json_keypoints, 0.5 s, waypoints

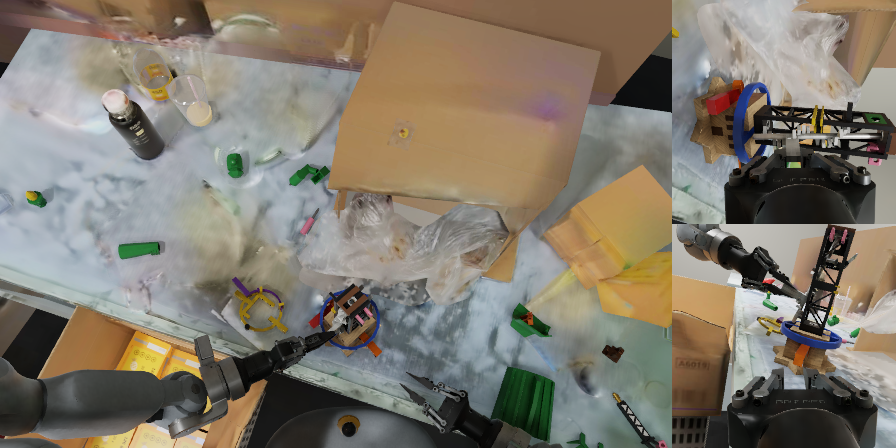R 213 -109 59, 59 78 -19, 80 -55 23, 23. L 299 45 134, 38 -90 -22, 16 -18 97, 16. Camera 151 36 1158, 34 -1 -94, -4 -100 0
{"right": {"points": [141.8, -203.3, 81.5, 195.2, -97.4, 53.5, 229.9, -121.0, 63.5]}, "left": {"points": [252.5, 152.4, 160.6, 301.3, 41.7, 151.1, 295.7, 48.1, 116.2]}}

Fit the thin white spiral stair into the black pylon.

{"right": {"points": [139.8, -201.5, 82.6, 194.2, -96.1, 54.1, 229.0, -120.4, 63.9]}, "left": {"points": [256.2, 148.5, 158.2, 304.1, 38.8, 145.4, 301.5, 41.8, 125.8]}}
